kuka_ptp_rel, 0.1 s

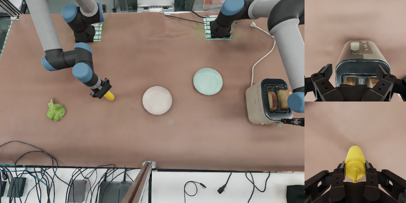R joints -169 -73 103 -120 -90 -38, 526 -288 157, 0 0 -100, 76 -65 0, 34. L joints -176 -44 44 -78 -88 7, 732 726 227, -20 2 -98, -6 -100 0, 85. Camera 824 43 1046, -25 -4 -97, 1 100 -4

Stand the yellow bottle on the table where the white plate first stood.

R: PTP_REL {A1 0.00, A2 0.39, A3 0.44, A4 -0.86, A5 -0.01, A6 -0.01}
R: GRIP(19.9)
L: GRIP(84.9)
